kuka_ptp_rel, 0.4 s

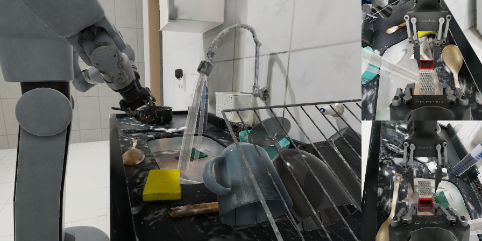R joints -148 5 60 134 15 -12 -4, 292 -179 107, 50 52 -69, 87 -27 42, 31. L joints 47 -63 25 -119 30 37 59, 308 -139 102, 17 -65 -74, -87 25 -42, 53. Camera 105 -843 245, 41 89 -20, 91 -42 0

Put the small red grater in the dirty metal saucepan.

R: GRIP(0.0)
L: PTP_REL {A1 0.16, A2 -0.05, A3 -0.16, A4 0.00, A5 0.23, A6 -0.12, A7 0.11}
L: GRIP(12.9)
